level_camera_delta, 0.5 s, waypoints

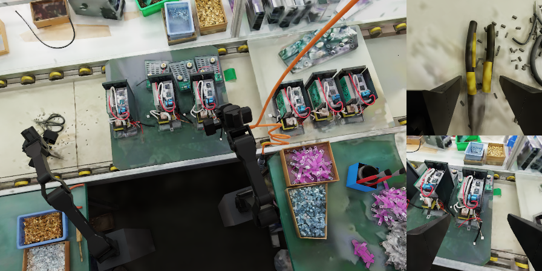R 76 1115 443, -23 66 72, 95 -2 32, 86. L -777 1443 380, -38 90 20, 34 -7 94, 58. Camera 1468, 0 95 30, 100 0 0

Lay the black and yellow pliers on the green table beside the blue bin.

R500500500500500500501 L495512502500499500460
